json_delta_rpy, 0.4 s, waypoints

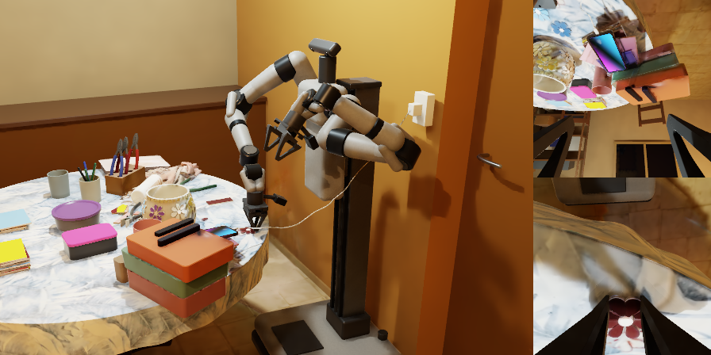R 279 86 12, 1 1 -100, 2 100 1, 28. L 277 262 333, 59 1 -81, -3 100 -1, 89. Camera 797 1715 816, -31 -89 -34, -95 33 0

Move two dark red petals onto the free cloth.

{"right": {"position": {"x": -1.9, "y": 0.1, "z": 14.1}, "rotation": {"roll": 0.1, "pitch": 0.0, "yaw": 0.1}, "grip": 0.27}, "left": {"position": {"x": 0.0, "y": 0.1, "z": 0.0}}}
